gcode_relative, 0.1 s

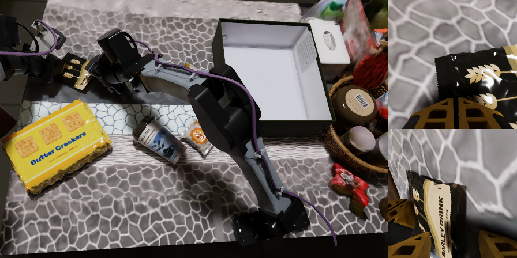R 512 55 25, 47 54 -69, -43 -54 -72, 38. L 573 154 21, 44 -47 -76, -71 -70 2, 0. Camera 37 -17 730, 33 -21 -92, -25 -96 13

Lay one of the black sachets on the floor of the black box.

T1 G91 G1 X1.5 Y2.1 Z0.1 A1.1 B-0.8 C0.0 S38.1
T2 G91 G1 X0.4 Y-0.7 Z1.2
